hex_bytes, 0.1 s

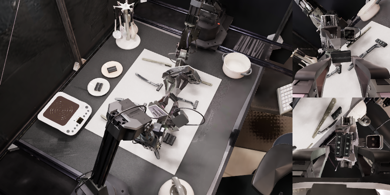R 104 896 622, -23 26 -94, 62 -70 -35, 43. L 100 902 604, 36 12 93, 62 71 -33, 40. Camera 989, 0 83 56, 100 0 0

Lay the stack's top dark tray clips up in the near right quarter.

80B8017FF80080080038C800800800800800800FFF
